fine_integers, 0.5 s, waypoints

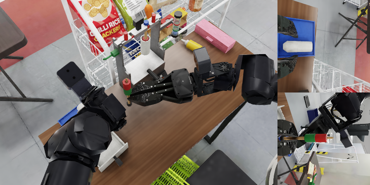R 429 127 199, 52 84 -14, 85 -53 0, 7. L 512 235 116, 51 3 -86, 5 -100 0, 46. Camera 178 310 774, 38 -31 -87, -65 -76 -1
42851,12697,19927,-17355,-9668,-15104,734,51200,23546,11550,-30150,-827,-8276,4553

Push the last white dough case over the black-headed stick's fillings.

42853,12697,19943,-17346,-9665,-15100,0,52693,23606,8609,-30210,-721,-8130,4574
